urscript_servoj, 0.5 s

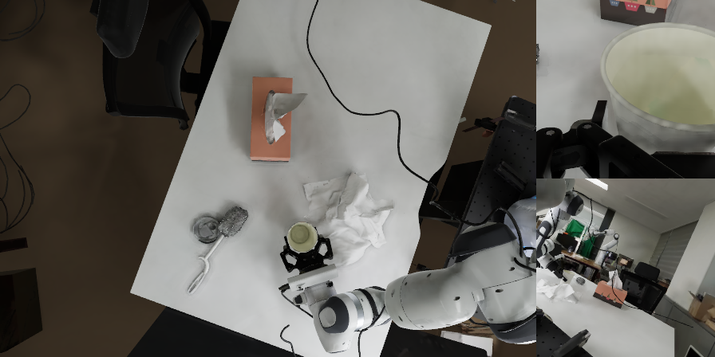R joints 34 62 15 -88 -83 101 -31, 580 287 51, 60 -68 -42, -74 -67 0, 88. Camera 708 237 1269, 2 -5 -100, -91 -41 0
servoj([0.5964, 1.0824, 0.2531, -1.5339, -1.4569, 1.7693, -0.5486])
rq_move(0)

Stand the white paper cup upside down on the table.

servoj([0.5930, 1.0741, 0.2571, -1.5426, -1.4572, 1.7666, -0.5495])
